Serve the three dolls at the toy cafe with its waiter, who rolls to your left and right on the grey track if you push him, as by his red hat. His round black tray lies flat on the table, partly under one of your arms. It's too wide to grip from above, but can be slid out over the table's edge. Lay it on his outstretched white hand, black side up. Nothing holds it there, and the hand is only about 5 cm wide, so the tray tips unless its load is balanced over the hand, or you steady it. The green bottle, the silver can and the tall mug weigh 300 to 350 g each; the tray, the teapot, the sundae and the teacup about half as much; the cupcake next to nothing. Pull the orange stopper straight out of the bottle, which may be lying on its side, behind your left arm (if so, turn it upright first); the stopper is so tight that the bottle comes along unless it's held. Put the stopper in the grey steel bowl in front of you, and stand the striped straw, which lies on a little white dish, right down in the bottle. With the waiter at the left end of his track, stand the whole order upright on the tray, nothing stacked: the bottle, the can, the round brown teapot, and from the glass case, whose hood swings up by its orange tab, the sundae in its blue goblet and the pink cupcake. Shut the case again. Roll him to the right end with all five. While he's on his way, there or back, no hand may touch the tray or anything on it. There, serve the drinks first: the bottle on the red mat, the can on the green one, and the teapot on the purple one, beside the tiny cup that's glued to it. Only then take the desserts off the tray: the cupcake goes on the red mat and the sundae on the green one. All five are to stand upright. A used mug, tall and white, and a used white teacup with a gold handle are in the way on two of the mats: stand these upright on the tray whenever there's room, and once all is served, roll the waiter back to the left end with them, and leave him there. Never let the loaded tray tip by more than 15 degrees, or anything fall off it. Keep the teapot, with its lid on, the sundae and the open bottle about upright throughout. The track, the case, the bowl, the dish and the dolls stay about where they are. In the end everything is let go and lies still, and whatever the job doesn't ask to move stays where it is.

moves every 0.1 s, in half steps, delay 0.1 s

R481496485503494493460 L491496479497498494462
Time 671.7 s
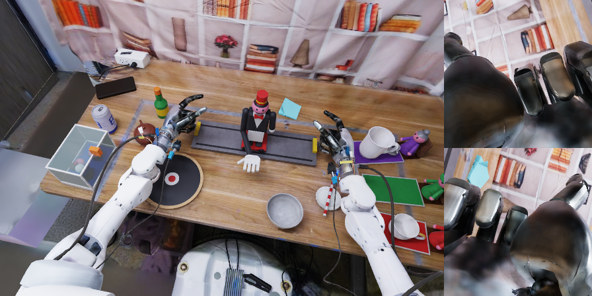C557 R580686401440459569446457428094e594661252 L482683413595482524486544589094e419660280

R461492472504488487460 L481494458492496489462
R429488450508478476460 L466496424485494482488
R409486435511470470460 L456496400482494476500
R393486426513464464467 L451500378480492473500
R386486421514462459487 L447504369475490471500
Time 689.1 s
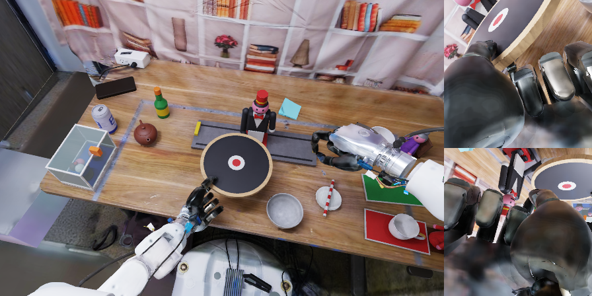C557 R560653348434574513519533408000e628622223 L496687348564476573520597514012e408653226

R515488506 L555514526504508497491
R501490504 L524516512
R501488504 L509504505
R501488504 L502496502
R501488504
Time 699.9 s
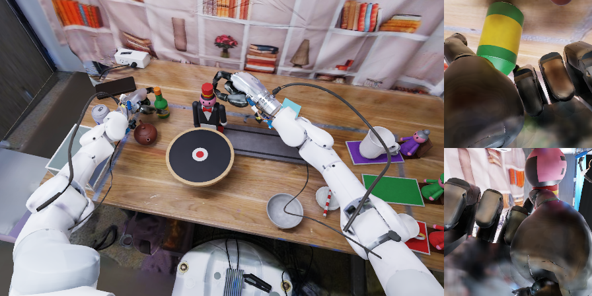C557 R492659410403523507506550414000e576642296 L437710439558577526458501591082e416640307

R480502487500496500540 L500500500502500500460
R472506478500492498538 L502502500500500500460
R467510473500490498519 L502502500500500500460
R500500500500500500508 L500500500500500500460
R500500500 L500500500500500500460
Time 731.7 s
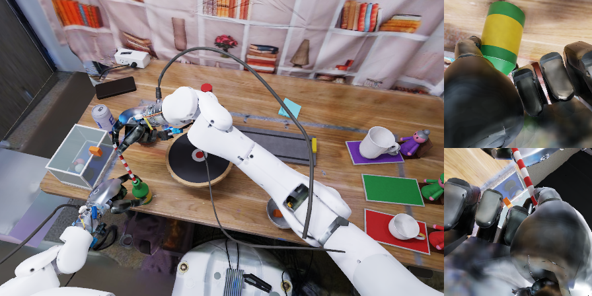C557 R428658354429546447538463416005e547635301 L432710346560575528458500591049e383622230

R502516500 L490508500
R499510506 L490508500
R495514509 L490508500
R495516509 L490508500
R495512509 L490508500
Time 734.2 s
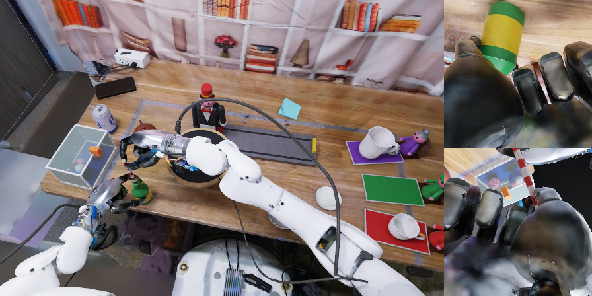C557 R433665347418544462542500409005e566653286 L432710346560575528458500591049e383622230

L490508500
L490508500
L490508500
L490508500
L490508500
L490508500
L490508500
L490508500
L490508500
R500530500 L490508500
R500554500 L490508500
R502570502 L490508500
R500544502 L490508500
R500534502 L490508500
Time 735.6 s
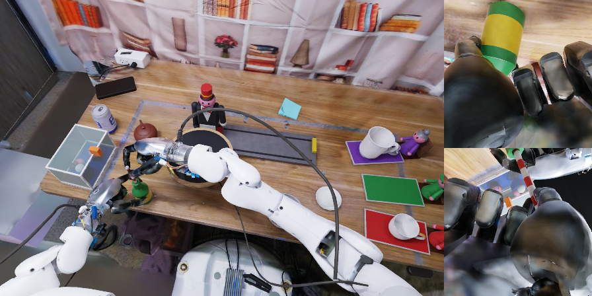C557 R433674346419544462542500409005e566655284 L432710346560575528458500591049e383622230

R500532502 L490508500
R500534502 L490508500
R500530502 L490508500
R500522502 L490508500
R500518502 L490508500
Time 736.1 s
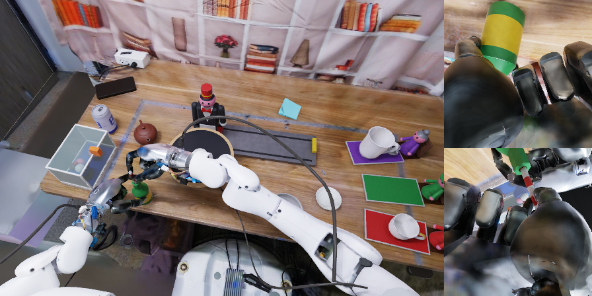C557 R433681346419544462542500409005e566656283 L432710346560575528458500591049e383622230

R500516502 L490508500
R500518502 L490508500
R500518502 L490508500
R500514502 L490508500
R498508502 L490508500
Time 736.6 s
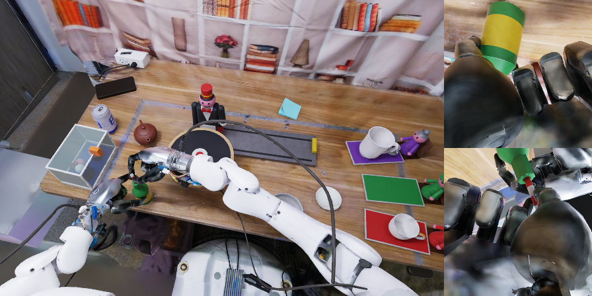C557 R433685346419544462542500409005e566656282 L432710346560575528458500591049e383622230

R498504502 L490508500
L490508500
L490508500
L490508500
L490508500
L490508500
L490508500
L490508500
L490508500
L490508500
L490508500
L490508500
R500498500500500500534 L490508500
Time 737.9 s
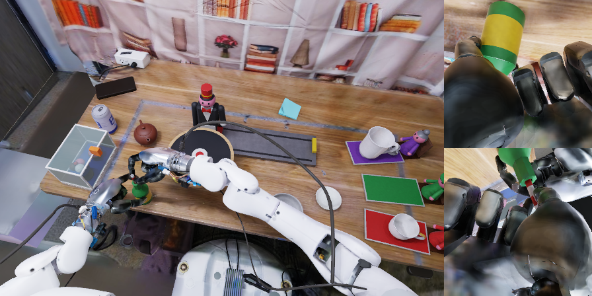C557 R433686347419544462542500409005e565656282 L432710346560575528458500591049e383622230

R500498500500500500534 L490508500
R500498500500500500518 L490508500
L490508500
L490508500
L490508500
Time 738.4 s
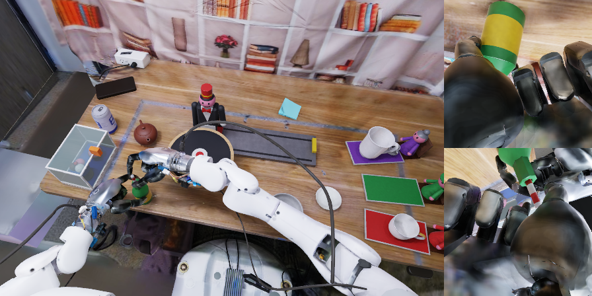C557 R433686347419544462542500409034e566656282 L432710346560575528458500591049e383622230

L490508500
L490508500
L490508500
L490508500
L490508500
R507478503 L490508500
R511454506 L490508500
R547440505502506500500 L490486500
R581444501504512497500 L490464502
R614464492505518495500 L496428503
R629476484505520495500 L507394509506500499490
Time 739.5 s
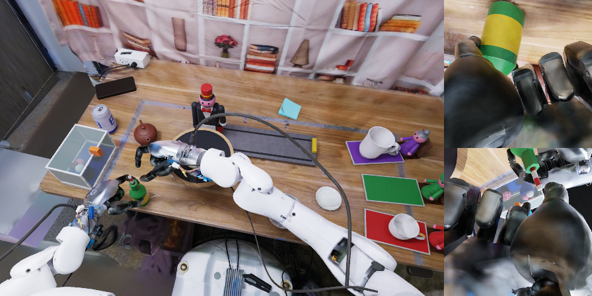C557 R444675347418546467537500407034e575656279 L431708344559577526457503590049e382619228

R638484478505520495500 L524374512508502499490
R638486478505522495500 L535374507506502499490
R639486480505522495500 L561378503508502497490
R639486480505522495500 L577384500508502497490
R641486482507522493500 L596398507506502497490
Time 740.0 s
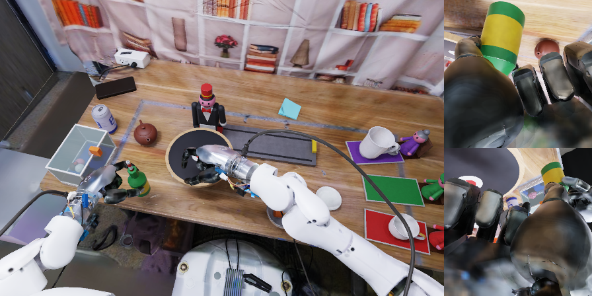C557 R478671343416551485520504402034e599655261 L438685343559576526457502590049e382610221

R641486482507522493500 L604406518506502499490
R639486482505522493500 L614424541508504497490e490550568
R641488482505522493500 L619438560510504496490e491572611
R643488484507522493500 L614458581510504496490
R643488482507522491500 L612466592512504496490
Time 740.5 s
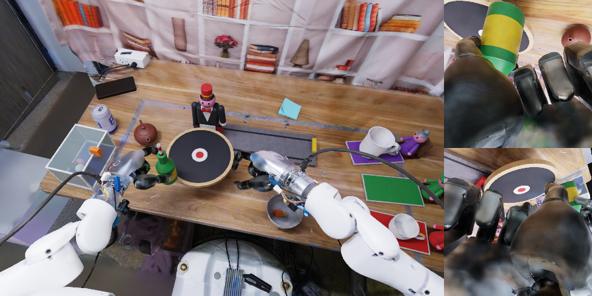C557 R512667339417555504501508400034e619641237 L461673349559576525456505590049e381616234

R643490480504522489500 L602470593512504498490
R643490480506522489500 L596474594510504498490
R649490479505522491500 L575488575510504498490
R661494479503526493500 L554500558510502498490e531546572
R663496481503528493500 L529496532508502499490
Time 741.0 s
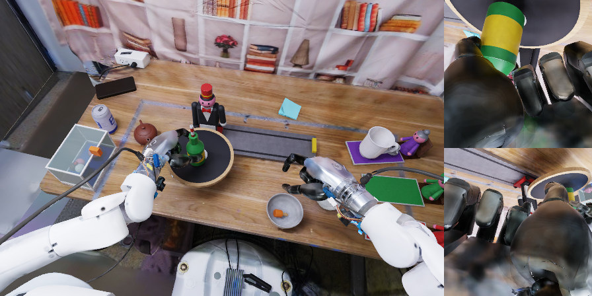C557 R544662335422560521485515402034e623624210 L479675365560575526457503590049e385631262

R653492482505526493500 L510486515
R649490483505524493500 L504476512506500499490
R647488483505524493500e464484435 L504476512506500499490
R649488483505524493500e467484446 L504476512506500497490
R647488483505524493500 L505476509506500497490
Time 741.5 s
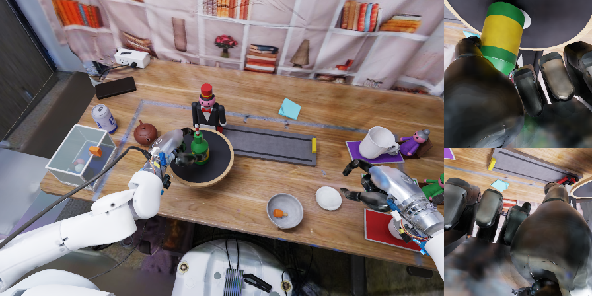C557 R576660331431562537468520407034e613623188 L481677367560576526458503591049e387633266

R639488484505522493500 L501482508
R629488484505520495500 L501490504
R603490488503516495500 L501492504
R579494490501514496500 L500494502
R540496494502508498500
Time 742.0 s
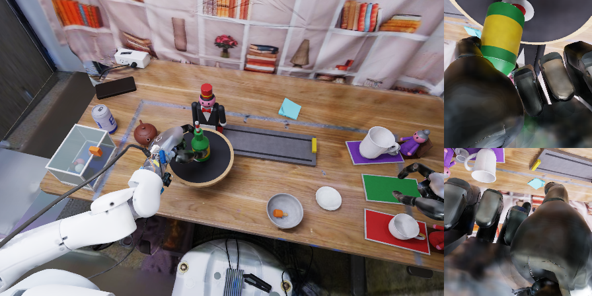C557 R609657327442563551453526415034e607622181 L482674368561574528458501591049e387633266

R516500498
R504500499
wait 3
L502510500
L502514502
L502518502
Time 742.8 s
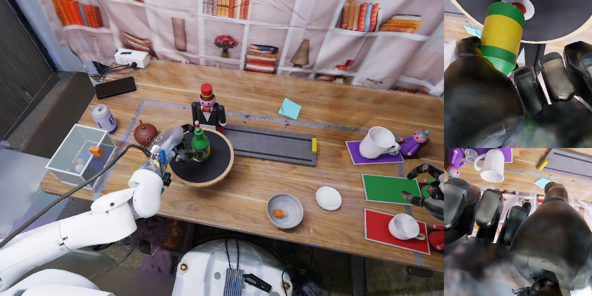C557 R612656327444563553451526417034e607622180 L482674368561574528458501591049e387633266

L501516504
L501516504502500502490
L501518504
L502512502
L500506500
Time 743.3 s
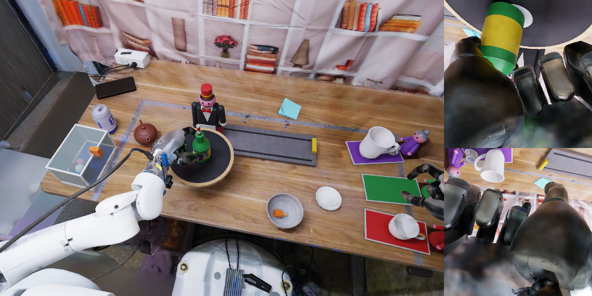C557 R612656327444563553451526417034e607622180 L482678368560574529458500591049e387634266

hold
hold
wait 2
L500502500498500500540
L500502500498500500540
L500502500500500500539
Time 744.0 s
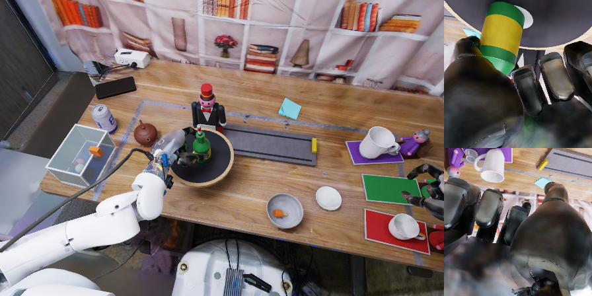C557 R612656327444563553451526417034e607622180 L482678368561574529458500591065e387635266

L500504498500500500514
L500506498498500500506
L500506498
hold
hold
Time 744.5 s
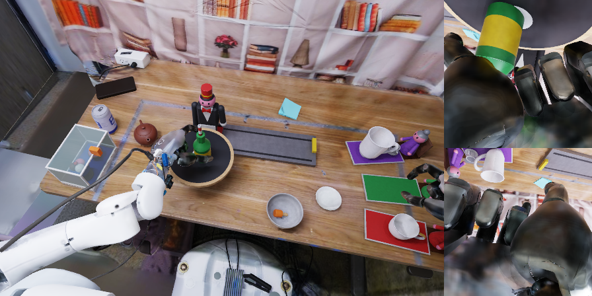C557 R612656327444563553451526417034e607622180 L482678368560574528458500591091e387634266

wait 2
L500480500
L500458500
L477440506501504508500
L453438509502506516500
L409464516503510530500
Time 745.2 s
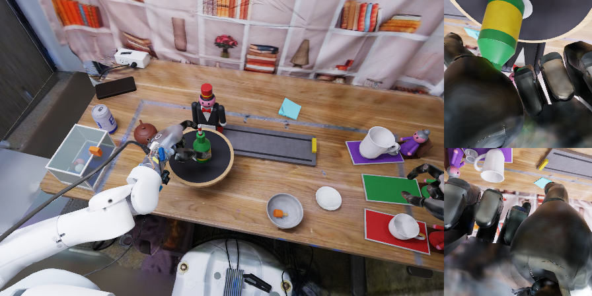C557 R612656327444563553451526417034e607622180 L480672368559577526459500591091e385629267

L385494516500514538500
L373522528496514541500e475424455
L374538536494514541500e488466459
L380556549494510537500
L396560561495508533500
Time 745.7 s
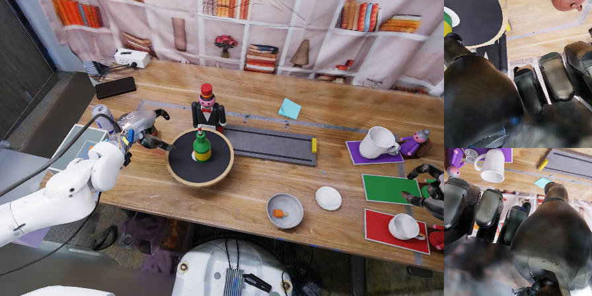C557 R612656327444563553451526417034e607622180 L454673376534592520473490596091e378610262

L410564573497510531500
L419568577496510529500e512486567
L422570583498508529500e513536555
L427572588498508527500
L434568595500510524500e529600544
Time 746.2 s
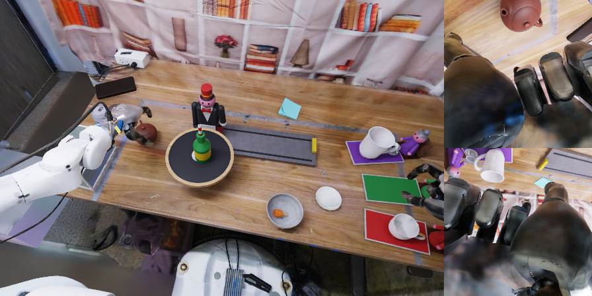C557 R612656327444563553451526417034e607622180 L434688392512598515484487598091e380608273

L438568597498510525500e538602547
L465554564498504510500
L485536535501500504500
L494522513
L502510502
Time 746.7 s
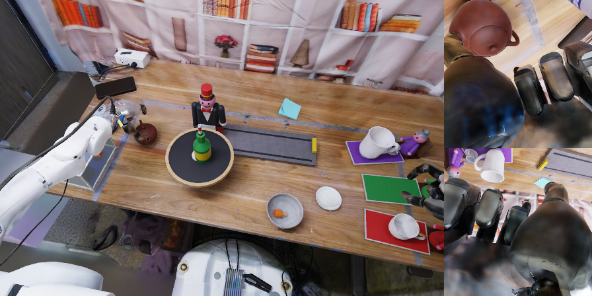C557 R612656327444563553451526417034e607622180 L423702406499599514491486599091e386624280

hold
hold
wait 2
L498518500
L498534500
L502542498
